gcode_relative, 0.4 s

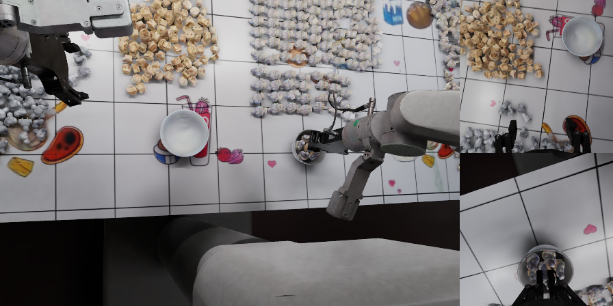R 243 -199 44, 0 0 -100, 27 96 0, 7. L 339 264 137, 8 -42 -90, -98 -19 0, 69. Camera 149 199 707, 11 -30 -95, -2 -95 30

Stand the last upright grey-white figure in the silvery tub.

T1 G91 G1 X0.1 Y-0.1 Z-4.0 A0.0 B0.0 C0.0 S3.3
T2 G91 G1 X0.0 Y0.0 Z0.0 A0.0 B0.0 C0.0 S69.7
